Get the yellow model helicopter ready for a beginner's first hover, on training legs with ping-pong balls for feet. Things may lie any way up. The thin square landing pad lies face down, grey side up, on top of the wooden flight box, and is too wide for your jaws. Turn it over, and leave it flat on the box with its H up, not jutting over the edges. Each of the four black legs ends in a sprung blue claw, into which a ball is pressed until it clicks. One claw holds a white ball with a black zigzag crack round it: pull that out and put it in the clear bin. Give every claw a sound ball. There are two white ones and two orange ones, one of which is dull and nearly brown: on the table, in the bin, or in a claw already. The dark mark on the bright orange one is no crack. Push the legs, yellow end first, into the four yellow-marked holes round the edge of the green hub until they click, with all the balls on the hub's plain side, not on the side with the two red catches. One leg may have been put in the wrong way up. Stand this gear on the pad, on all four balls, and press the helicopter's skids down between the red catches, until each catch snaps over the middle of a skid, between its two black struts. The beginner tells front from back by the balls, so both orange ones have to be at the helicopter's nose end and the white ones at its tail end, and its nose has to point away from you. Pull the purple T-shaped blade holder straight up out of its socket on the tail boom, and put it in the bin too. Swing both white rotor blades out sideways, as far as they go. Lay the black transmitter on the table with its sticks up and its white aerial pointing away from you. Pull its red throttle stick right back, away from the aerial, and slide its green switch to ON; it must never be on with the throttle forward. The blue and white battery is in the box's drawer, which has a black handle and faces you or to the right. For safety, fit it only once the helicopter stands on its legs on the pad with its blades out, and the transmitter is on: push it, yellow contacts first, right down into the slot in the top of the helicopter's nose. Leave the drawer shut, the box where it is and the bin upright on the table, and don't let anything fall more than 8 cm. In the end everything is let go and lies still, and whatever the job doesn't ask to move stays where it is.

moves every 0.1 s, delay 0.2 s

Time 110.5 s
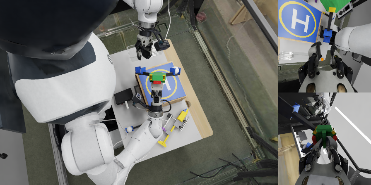C574 R523675316499444583488418444010e472681211 L503685349491581442426455449033e445618428

L484517509505498502500
L480523514507497502500
L474528516508496504500e482508503
L483518510505498503500e489507501
L484517509504498503507
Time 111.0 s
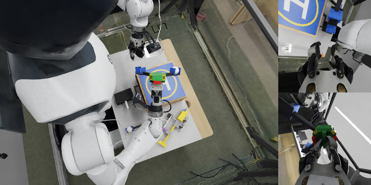C574 R523675316499444583488418444010e472681211 L494696355491587452431460440033e438619429

L481522514507497502507
L474527516508497504505
L482517509504498503500
L482517509505498503500
L479523514507497503500
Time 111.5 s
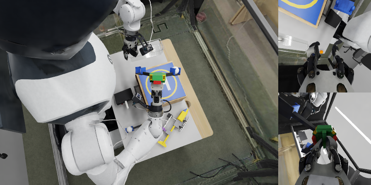C574 R523674316499444583488418444010e472681211 L486704360490591459434463434040e433620430

L473527515508497504500
L482518510505497503500
L482517508504498503507
L479523514507497502507
L473527515508496504500
